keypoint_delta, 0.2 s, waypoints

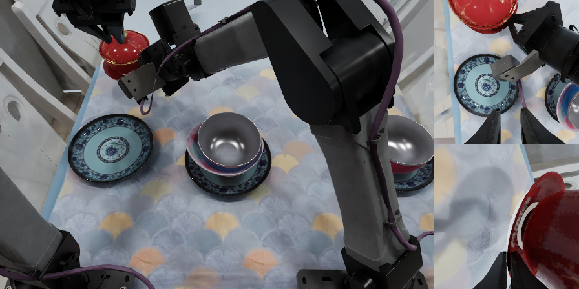R -160 469 530, -61 62 49, -47 -79 40, 3. L -168 297 425, -2 97 24, 100 1 2, 15. Camera 553, -1 82 58, 100 1 0

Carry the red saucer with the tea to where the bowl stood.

R484524494498507483500516480 L500500500
